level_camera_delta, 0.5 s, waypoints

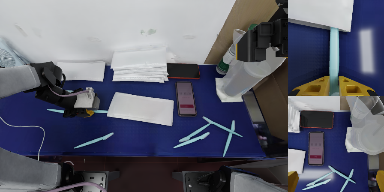R 271 242 230, -1 88 47, 100 0 1, 94. L -214 522 202, 49 87 -1, -3 1 -100, 9. Camera 541, -1 89 45, 100 1 0

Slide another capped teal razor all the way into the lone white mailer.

R500500500500500500500 L547501504499510498491
